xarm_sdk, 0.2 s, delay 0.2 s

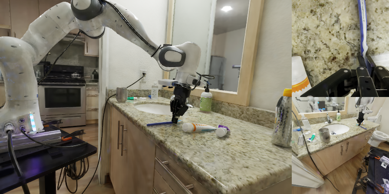R 416 -529 17, -14 11 -98, 61 79 0, 8. Camera -214 -825 214, 80 59 -14, 60 -80 5
arm.set_servo_cartesian([416.1, -528.8, 16.8, -180.0, -10.4, 142.4])
arm.set_gripper_position(77)

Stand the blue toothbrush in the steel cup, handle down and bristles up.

arm.set_servo_cartesian([416.3, -529.6, 22.1, -179.9, -10.1, 142.4])
arm.set_gripper_position(0)
